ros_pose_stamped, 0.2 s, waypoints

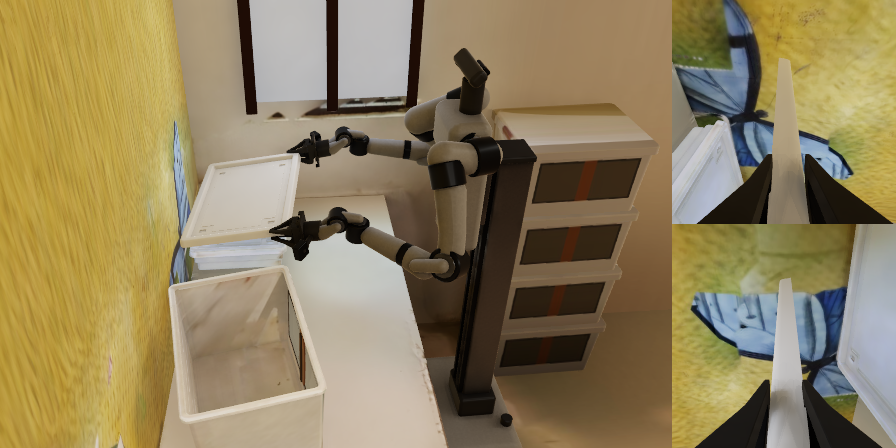R 459 -401 310, 99 -4 -17, -17 2 -99, 20. L 525 59 309, 96 -20 -17, 17 -3 99, 20. Camera 504 1585 1381, -8 -82 -56, -100 10 0
right_pose: {position: {x: 0.4591, y: -0.4011, z: 0.3100}, orientation: {x: -0.524, y: 0.555, z: -0.462, w: 0.451}}
right_gripper: {position: 0.0198}
left_pose: {position: {x: 0.5250, y: 0.0591, z: 0.3093}, orientation: {x: 0.591, y: 0.485, z: 0.404, w: 0.503}}
left_gripper: {position: 0.0199}

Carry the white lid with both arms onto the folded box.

right_pose: {position: {x: 0.4588, y: -0.4267, z: 0.3124}, orientation: {x: -0.514, y: 0.549, z: -0.477, w: 0.455}}
right_gripper: {position: 0.0000}
left_pose: {position: {x: 0.5319, y: 0.0294, z: 0.3121}, orientation: {x: 0.587, y: 0.471, z: 0.411, w: 0.515}}
left_gripper: {position: 0.0000}
